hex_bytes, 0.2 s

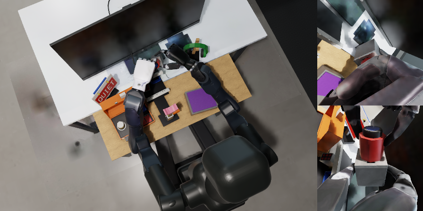R -4 1182 453, -88 48 0, -34 -62 71, 45, tips 16 87 172, 17 147 187, 0 92 117, -19 97 120, -36 104 117. L -18 1143 418, 39 71 59, 15 -68 71, 32, tips -4 93 164, -3 144 176, 10 97 113, 24 100 112, 41 104 109. Camera 1456, 0 98 20, 100 0 0

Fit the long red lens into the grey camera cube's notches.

8008087FF80480580BFFF80080080080180D8018008008008008008008008008008018147EF82C8078ACFFF7F3803800800800800800800800800800800800800800
